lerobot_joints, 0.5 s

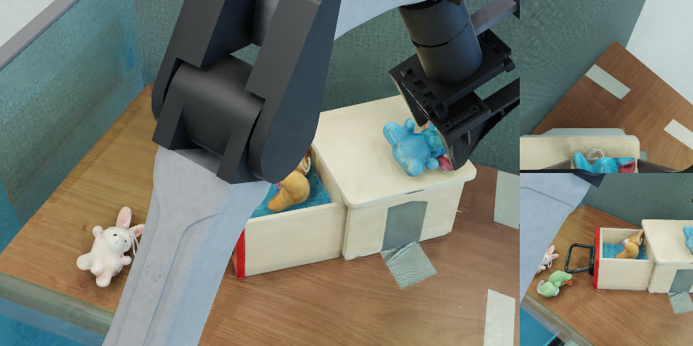R joints -15 124 113 -56 15 30, 456 -148 123, 30 -35 -89, -74 -67 1, 74. Camera -181 -201 652, 67 27 -69, 38 -93 0
{"j1.pos": -15.3, "j2.pos": 123.8, "j3.pos": 113.1, "j4.pos": -56.3, "j5.pos": 14.7, "j6.pos": 29.6, "grip.pos": 100}

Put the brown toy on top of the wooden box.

{"j1.pos": -14.9, "j2.pos": 123.4, "j3.pos": 119.3, "j4.pos": -64.1, "j5.pos": 14.9, "j6.pos": 29.7, "grip.pos": 100}
